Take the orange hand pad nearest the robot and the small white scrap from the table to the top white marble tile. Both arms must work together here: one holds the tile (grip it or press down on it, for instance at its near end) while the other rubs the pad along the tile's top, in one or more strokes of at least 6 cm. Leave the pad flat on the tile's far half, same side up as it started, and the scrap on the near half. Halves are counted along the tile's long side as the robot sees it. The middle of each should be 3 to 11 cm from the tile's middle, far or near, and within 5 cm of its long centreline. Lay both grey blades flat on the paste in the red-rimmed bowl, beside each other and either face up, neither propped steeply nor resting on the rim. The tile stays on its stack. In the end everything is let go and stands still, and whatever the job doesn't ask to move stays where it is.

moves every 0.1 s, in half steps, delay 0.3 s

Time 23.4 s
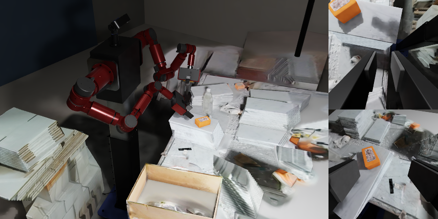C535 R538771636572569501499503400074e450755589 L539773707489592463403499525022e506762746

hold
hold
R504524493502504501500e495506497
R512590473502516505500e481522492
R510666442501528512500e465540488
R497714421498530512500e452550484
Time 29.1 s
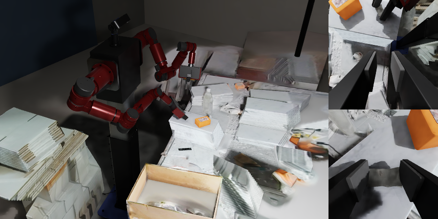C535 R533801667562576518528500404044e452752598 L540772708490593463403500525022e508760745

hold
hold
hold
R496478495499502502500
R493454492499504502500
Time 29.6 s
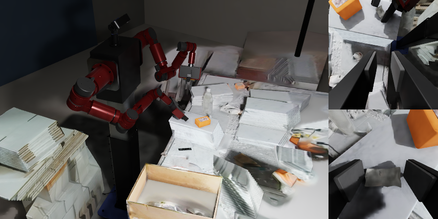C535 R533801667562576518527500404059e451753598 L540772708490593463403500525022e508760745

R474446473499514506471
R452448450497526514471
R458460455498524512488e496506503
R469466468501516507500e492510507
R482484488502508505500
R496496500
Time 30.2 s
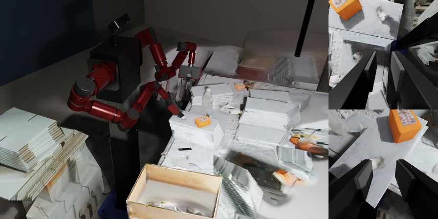C535 R525789657558582506512499401033e453751597 L540772708490593463403500525022e508760745

hold
hold
hold
R522530467500502500500e492516482
R561598390500508500500e470546446
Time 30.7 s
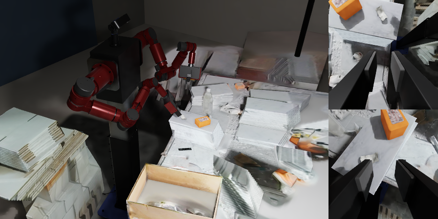C535 R523787656556583504508500400032e450754596 L540772708490593463403500525022e508760745

R569654319495512502500e449566421
R536634338489510503500e454550437
R506564421494506503500e478522473
R500512484
hold
hold
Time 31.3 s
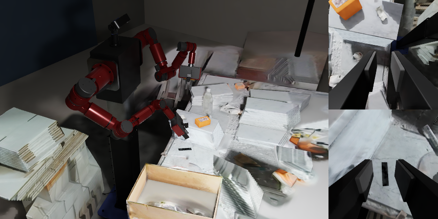C535 R534812626556583498502496400032e444763585 L540772708490593463403500525022e508760745

hold
R500512500e497504501
R504542502503496499500e489510503
R502572501504494500500e481518506
R496588498504494502500e477522508
R493582496504494502500e477520508
R492554498e484514505
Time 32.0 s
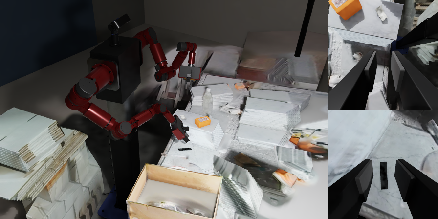C535 R535820626556583501505498400032e441765585 L540772708490593463403500525022e508760745

R495522497e493506501
R498504499
hold
hold
hold
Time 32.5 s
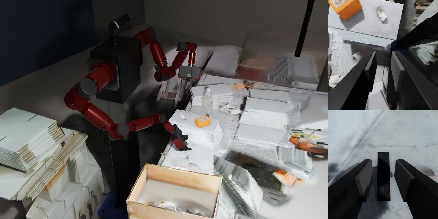C535 R534832626556583504508500400032e438768587 L540772708490593463403500525022e508760745

R500502500
R500504500
R500506500
R500506500
R498504499
R498504499
R500506500
R501506498
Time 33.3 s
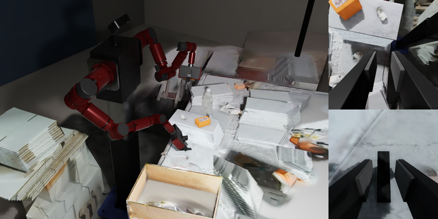C535 R534833626556583504508500400032e438768587 L540772708490593463403500525022e508760745

hold
R497502501
R496502500
R496502500
R496502498
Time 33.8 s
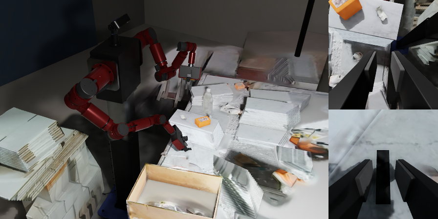C535 R534834626556583504508500400032e437768587 L540772708490593463403500525022e508760745

R496502498
R496502500
R496502500
R496504498
R496504498
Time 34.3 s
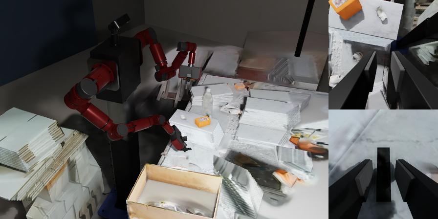C535 R533835626556583504508500400032e437769587 L540772708490593463403500525022e508760745

R500500500
hold
R498498499
hold
hold
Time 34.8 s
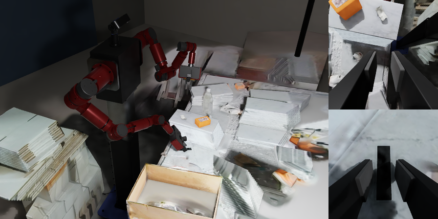C535 R533835626556583504508500400032e436769586 L540772708490593463403500525022e508760745

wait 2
R496500500
R494502499
R492502498500498500491
R492502498500500500491
R492502498500500500490
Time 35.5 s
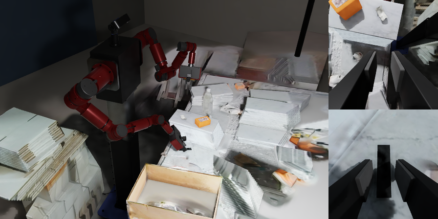C535 R532835625556583504508500400032e436769586 L540772708490593463403500525022e508760745

R493500501500500500491
R492502498500500500495
R491502500
R495478493500502500500
R498454487500504500506
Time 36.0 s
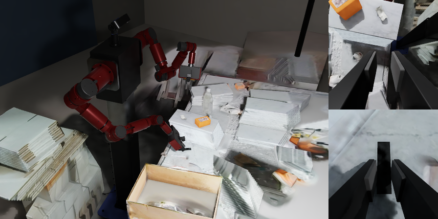C535 R530835625556583505508500400020e434770584 L540772708490593463403500525022e508760745

R493446458501518498500
R487446427501532498500
R483448416500534500500
R484448415500534500500
R484446419500532500500
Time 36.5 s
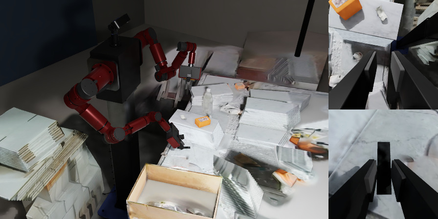C535 R527824616556583496494500400021e433771580 L540772708490593463403500525022e508760745

R484446419500532500500
R489458435501526498500
R493468453501520498500
R495484475500512500500
R501494494
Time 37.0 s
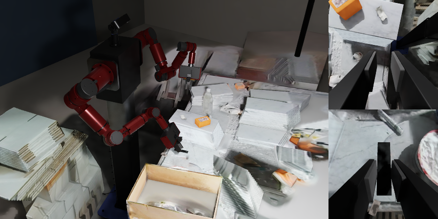C535 R523811595552583480465500406021e431771574 L540772708490593463403500525022e508760745

hold
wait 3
R497508480502508501500e496500491
R489524426502528501500e493496471
R478538366499548502500e488492450
R466538337499558502500e484490441
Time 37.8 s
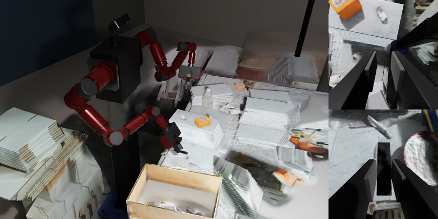C535 R522809590551583477458500409021e431770571 L540772708490593463403500525022e508760745

R463528349498554499500e483488446
R471516396496536498500e487492464
R489506458497514501500e496496486
R499502493
hold
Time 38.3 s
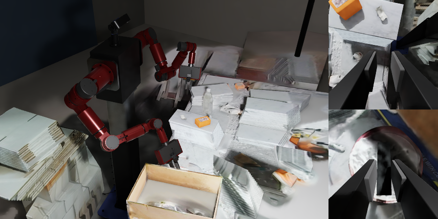C535 R514817556536583457423500436021e428768561 L540772708490593463403500525022e508760745

hold
hold
R503508499
R504516497
R501514498
R501512498
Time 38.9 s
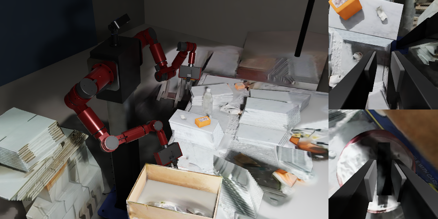C535 R515818554535583456422500437021e428768560 L540772708490593463403500525022e508760745

R500508500500500500514
R500502500500500500511
hold
hold
hold
